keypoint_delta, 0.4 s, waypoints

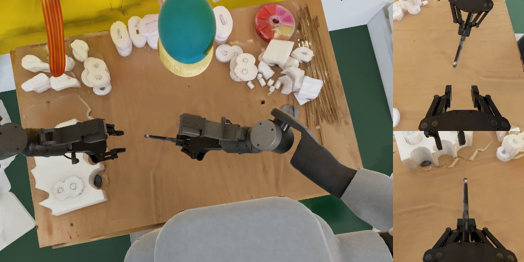R -37 1148 158, -74 67 8, 12 1 99, 10. L -176 1115 150, 73 67 9, 12 0 -99, 32. Camera 1248, 0 99 16, 100 0 0

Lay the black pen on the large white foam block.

R462497519503500477493499457 L500500500499500504500500495
